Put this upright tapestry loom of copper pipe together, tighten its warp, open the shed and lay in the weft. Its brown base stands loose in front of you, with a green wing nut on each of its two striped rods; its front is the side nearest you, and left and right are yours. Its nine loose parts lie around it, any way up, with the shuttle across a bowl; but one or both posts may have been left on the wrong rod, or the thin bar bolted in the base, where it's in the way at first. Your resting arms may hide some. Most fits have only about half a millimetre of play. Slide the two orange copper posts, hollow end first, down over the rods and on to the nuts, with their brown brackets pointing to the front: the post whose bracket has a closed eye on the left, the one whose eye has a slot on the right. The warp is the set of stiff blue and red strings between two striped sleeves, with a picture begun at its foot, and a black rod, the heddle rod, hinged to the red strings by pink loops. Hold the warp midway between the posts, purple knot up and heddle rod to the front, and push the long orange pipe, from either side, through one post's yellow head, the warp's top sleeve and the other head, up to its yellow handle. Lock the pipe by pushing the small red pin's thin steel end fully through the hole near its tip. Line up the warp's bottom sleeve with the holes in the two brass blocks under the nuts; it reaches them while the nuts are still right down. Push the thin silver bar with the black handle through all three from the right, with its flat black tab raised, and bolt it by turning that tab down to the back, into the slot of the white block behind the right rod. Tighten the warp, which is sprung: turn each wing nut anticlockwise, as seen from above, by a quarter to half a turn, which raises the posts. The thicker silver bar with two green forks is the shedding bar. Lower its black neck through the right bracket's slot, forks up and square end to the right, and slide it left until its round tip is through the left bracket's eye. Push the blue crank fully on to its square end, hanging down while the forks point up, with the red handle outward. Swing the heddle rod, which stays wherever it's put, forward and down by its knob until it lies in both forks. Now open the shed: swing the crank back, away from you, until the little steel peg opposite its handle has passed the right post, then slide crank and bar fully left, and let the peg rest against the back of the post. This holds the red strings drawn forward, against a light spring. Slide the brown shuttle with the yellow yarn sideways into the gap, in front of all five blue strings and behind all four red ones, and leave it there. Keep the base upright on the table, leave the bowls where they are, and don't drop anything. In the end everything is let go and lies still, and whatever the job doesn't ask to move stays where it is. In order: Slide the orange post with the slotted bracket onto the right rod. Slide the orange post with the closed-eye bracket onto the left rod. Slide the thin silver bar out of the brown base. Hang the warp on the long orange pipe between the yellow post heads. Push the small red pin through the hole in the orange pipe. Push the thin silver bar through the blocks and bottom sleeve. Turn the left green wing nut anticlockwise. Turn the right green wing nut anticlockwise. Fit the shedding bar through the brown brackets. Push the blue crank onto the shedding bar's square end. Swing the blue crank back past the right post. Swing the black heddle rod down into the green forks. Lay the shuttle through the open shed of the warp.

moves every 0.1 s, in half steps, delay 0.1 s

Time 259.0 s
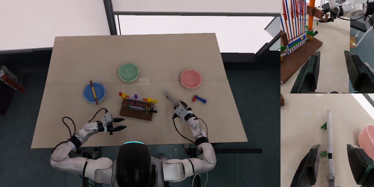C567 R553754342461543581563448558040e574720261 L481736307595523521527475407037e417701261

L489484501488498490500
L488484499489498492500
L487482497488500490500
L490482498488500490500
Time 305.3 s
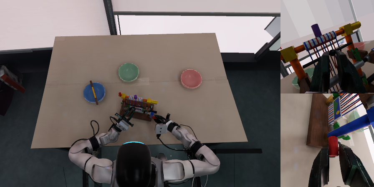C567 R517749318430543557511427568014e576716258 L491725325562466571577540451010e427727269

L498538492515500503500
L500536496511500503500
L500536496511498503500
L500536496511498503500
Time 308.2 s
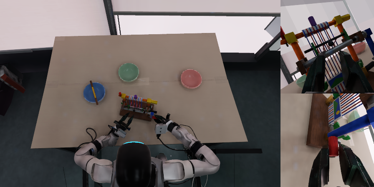C567 R517749318430543557511427568014e576716258 L487735319562455564578547459020e431734266

R501498506512502498490 L484510481
R503498514525502496490 L493504490
R503498519533502494490
R503496519535500493490
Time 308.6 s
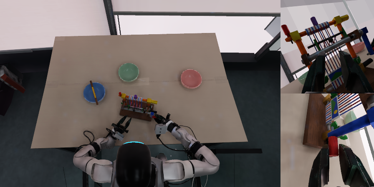C567 R518749320431539562511422561014e576717258 L485737316561454564578547459020e430734264

R505496518535500493490
R505494518535500493490
R505494518534500492490
R505492518534500492490
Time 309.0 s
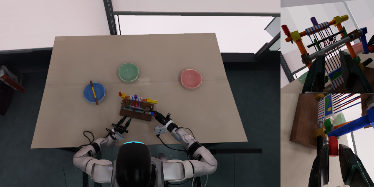C567 R518748322433527569508410544014e575720258 L484737316562454564578547459020e430734264

R505490518534500492490
R505490518537498492490
R502488517537498492490
R502488517537500492490
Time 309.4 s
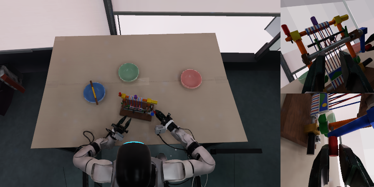C567 R519747324434517573505404527014e573722258 L484737316562454564578547459020e430734264

R503486514534500492490
R504486516534500492490
R503484514534500492490
R501484515537500492490
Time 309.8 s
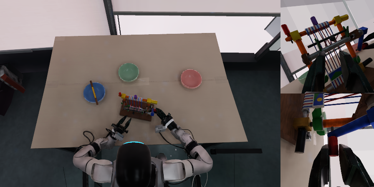C567 R519746327434504575499400504014e572725259 L484737316562454564578547459020e430734264

R503482514537500492490
R502482512537500492490
R501482511534500492490
R501482511534500492490
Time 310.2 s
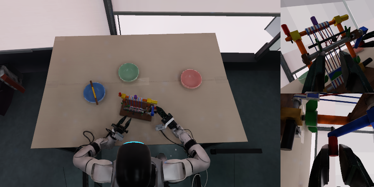C567 R520744328434491574495401484014e570727261 L484737316562454564578547459020e430734264

R499488507524500494490
R499488507525500496490
R499484507527500495490
R500486504522500495490
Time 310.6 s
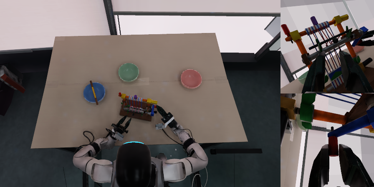C567 R520742329433481572492405468014e568729263 L484737316562454564578547459020e430734264

R499492503512500496490
R499494503
R498496501
R498496501
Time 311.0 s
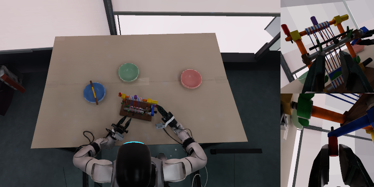C567 R520741330433478571490408462014e567729264 L484737316562454564578547459020e430734264

R498496501
R498496501
hold
R496498502
R492500502504500503490
R489500501502500504490
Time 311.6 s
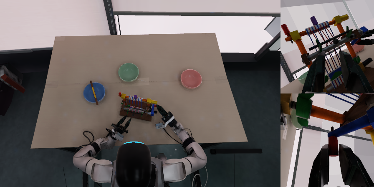C567 R520741330433477571490408462014e567729264 L484737316562454564578547459020e430734264

R488502502
R488504502494500501490
R485506501489500501490
R488508499486500503490
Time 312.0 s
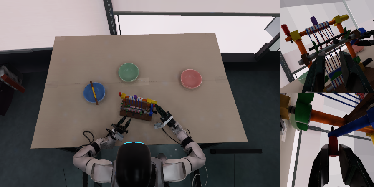C567 R518741330433477571491408462014e566730264 L484737316562454564578547459020e430734264

R490508498482500505490
R495508498487500505490
R497506499492500502490
R497504499
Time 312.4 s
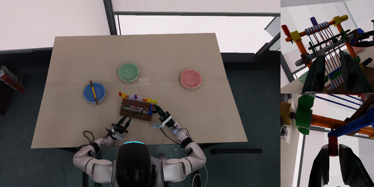C567 R517742330434481572492406467014e567730264 L484737316562454564578547459020e430734264

R496504497
R496504497
R497504499
R497504499
hold
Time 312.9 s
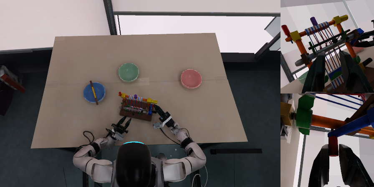C567 R517742330434481573492406468014e567730264 L484737316562454564578547459020e430734263

R499500498 L487496484500498504517
R500498500500500500490 L473492469498498510517
R500498500502500499514 L479496477502500521509
R500498500503500501512 L494502497505502531500
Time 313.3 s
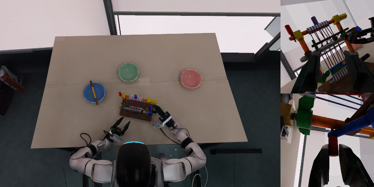C567 R517742330434482573492405469015e567730263 L481737313563458565576551459036e427731261

R512504476503500501508 L501516511506506537500
R528508454 L498524517506508542500
R521516449494496492500 L494528519506508542500
R505516457488492486500 L489534522504508543500
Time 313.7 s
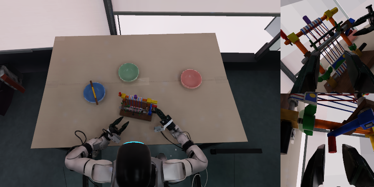C567 R518743325433482572493405470024e569729260 L480740314574471561560568458037e423726262

R486522469478486480500 L487532523504508543500
R478528475473484478500 L482532523505508545500
R471532479470482477500 L480528522505508545500
R472532481468484478500 L479528524505508545500
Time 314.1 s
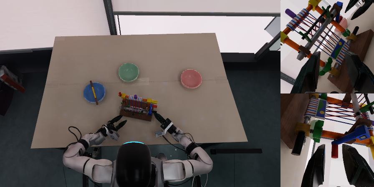C567 R516747319425499567484403481024e572725258 L478745317583490556538582458037e422722264

R474532480469484475500 L477524525506508542500
R474532480469484475500 L474524524506506542500
R486522487479492486500 L470520525507506544500
R496514493490498494500 L470516525505506545500
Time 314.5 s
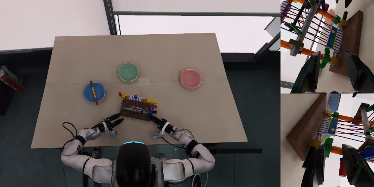C567 R511751316420520556472404495024e573722261 L475749321586511550513590459037e421718266

R506508499 L466514526505506545500
R507506501 L465514525505506545500
R508504503 L463512524505504545500
R508504503 L463510524504504543500
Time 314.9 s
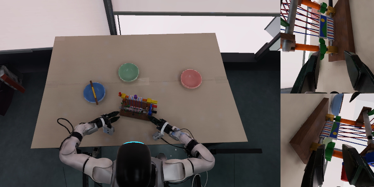C567 R510751315419523555471404497024e573722261 L470752324583532546486591462037e421714268

R507504501 L461506525504504543500
R505502502 L461504525504504543500
R504500503 L457502522502502544500
L460500523502502544500
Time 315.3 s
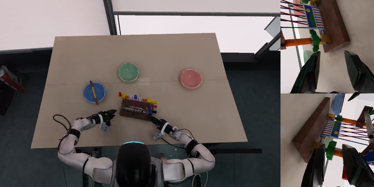C567 R511752315420523555471404498024e573721261 L465754327574552543461585464037e420710269

L458496524502502544500
L460494523502502544500
L457492522501500545500e502490504
L458490519501500545500e503492505
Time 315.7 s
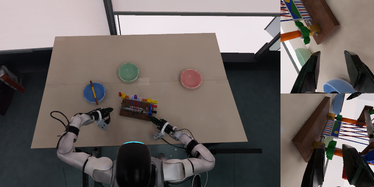C567 R511752315420523556471404498024e573721261 L458755329558571540438570466037e421706270

L463480524501500542500
L466476522501502542500
L466476522501500542500
L466478517499500541500
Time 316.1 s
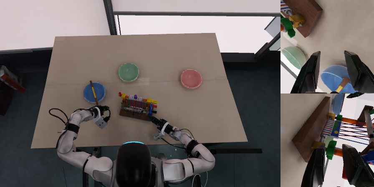C567 R511752315420523556471404498024e573721261 L451754331537585538420550466037e421704272

L468478516497500542500
L466478517497500542500
L466478517498500539500
L468480516498498535500
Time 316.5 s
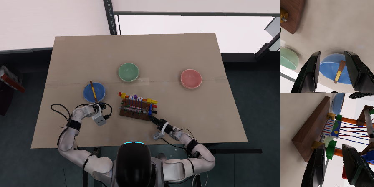C567 R511752315420523556471404498024e573721261 L446751333514592536410527467037e423702275

L474482516499498530500
L479484515500498522500
L481484516501500520500
L484484517500500518500
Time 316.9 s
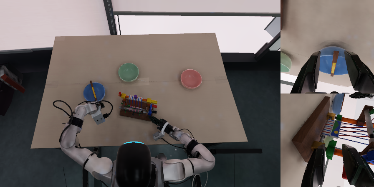C567 R511752315420523556471404498024e573721261 L442750335498594533406510467037e425701278

L484484517500500518500
L483484515501498515500
L489486513503498510500
L496488509
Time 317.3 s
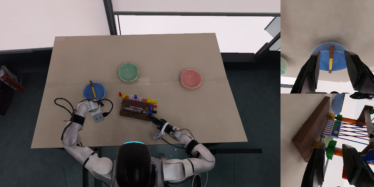C567 R511752315420523556471404498024e573721261 L439749336489594532405499468037e427701280

L500488509
L503488510
L501488511
L503488510
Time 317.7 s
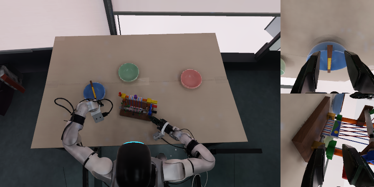C567 R511752315420523556471404498024e573721261 L438749336487594532405498468037e427701280

L502490508
L503492505
L502494504
L501498502
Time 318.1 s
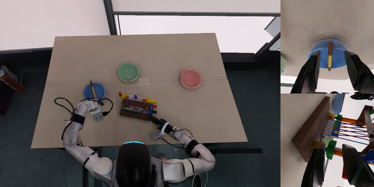C567 R511752315420523556471404498024e573721261 L439748337487593533405498468037e427700281

hold
hold
hold
L498516505500500500486
L497528511500500500486
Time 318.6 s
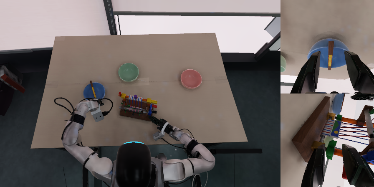C567 R511752315420523556471404498024e573721261 L439748337487593534405499468034e427701281

L494530510498500501492
L490526507
L491526505
L492526502
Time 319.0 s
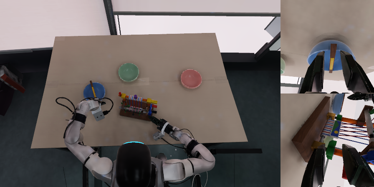C567 R511752315420523556471404498024e573721261 L439751340488593534405500468023e428702282

L494522501
L494520501
L494522501
L494522501
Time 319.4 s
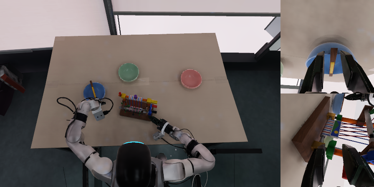C567 R511752315420523556471404498024e573721261 L438754341488593534405500468023e429703283

L494520501
L495514498499498503476
L494510497499498503476
L495506496499500503489
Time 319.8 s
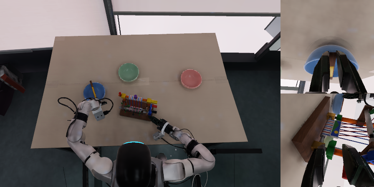C567 R511752315420523556471404498024e573721261 L438757341488593534406499467010e430704284

L495506496498500501490
L495506496498500501490
L495506496
L495504496
L495504496
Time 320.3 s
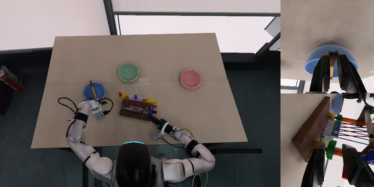C567 R511752315420523556471404498024e573721261 L438757341488593534406500467010e430704284

L495504496
L498504496
L498504496
L499504498
L499504498
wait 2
L499472498
L499442498
L514430506503490485490
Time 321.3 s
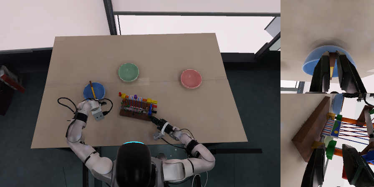C567 R511752315420523556471404498024e573721261 L436755340485593533405497467010e430704284

L528432515509480469490
L534446518510476459490
L534448523514474457490
L532452526515474454490
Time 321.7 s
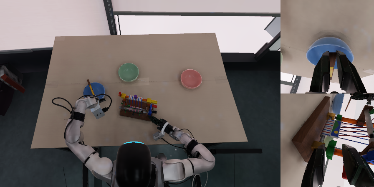C567 R511752315420523556471404498024e573721261 L439747341495594533410509458010e429701283

L532454526515474454490
L532458526512476453490
L531458529512476453490
L529458530512476453490
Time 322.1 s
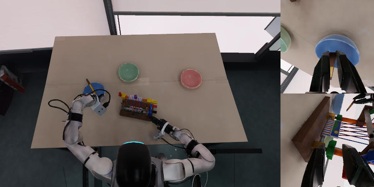C567 R511752315420523556471404498024e573721261 L442742344511592538422531446010e428701282

L532460531511476452490
L532458531511478452490
L532458531513478451490
L530456532513478451490
